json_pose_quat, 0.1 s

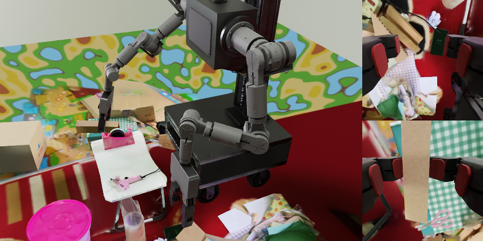R 587 -554 142, 19 -9 -98, -43 -90 0, 7. L 409 395 269, 6 -1 -100, -1 -100 0, 106. Base. Camera 765 1311 1435, -30 -77 -56, -93 36 0
{"right": {"position": [0.587, -0.554, 0.142], "rotation": [0.025, 0.969, -0.221, 0.103], "gripper": 0.007}, "left": {"position": [0.409, 0.395, 0.269], "rotation": [0.002, 1.000, -0.005, 0.031], "gripper": 0.106}, "base": [0.000, 0.000, 0.000]}

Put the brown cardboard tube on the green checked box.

{"right": {"position": [0.586, -0.555, 0.141], "rotation": [0.024, 0.970, -0.221, 0.103], "gripper": 0.000}, "left": {"rotation": [0.001, 0.999, -0.006, 0.031]}}
